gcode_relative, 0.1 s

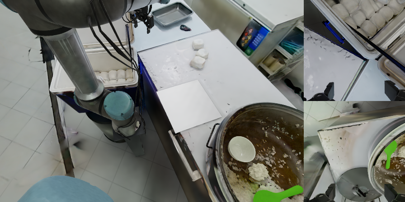R 378 -370 684, 48 -2 -88, 1 100 -2, 88. L 199 781 445, 0 -1 -100, -65 76 -1, 87. Camera 62 2 1009, 12 47 -88, 97 -24 0

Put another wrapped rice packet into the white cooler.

T2 G91 G1 X34.0 Y3.8 Z-5.9 A0.0 B0.0 C-4.0 S87.4
